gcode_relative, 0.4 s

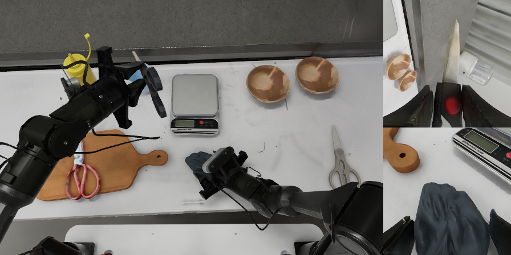R 235 -38 38, 52 56 -65, 71 -70 -3, 74. L 336 104 343, 77 -49 -42, 52 9 85, 27. Camera -3 -4 863, 39 1 -92, -1 -100 -1

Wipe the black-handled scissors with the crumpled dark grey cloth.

T1 G91 G1 X-1.9 Y-0.1 Z-11.7 A-0.3 B-0.7 C1.2 S32.9
T2 G91 G1 X0.0 Y0.0 Z0.0 A0.0 B0.0 C0.0 S0.0
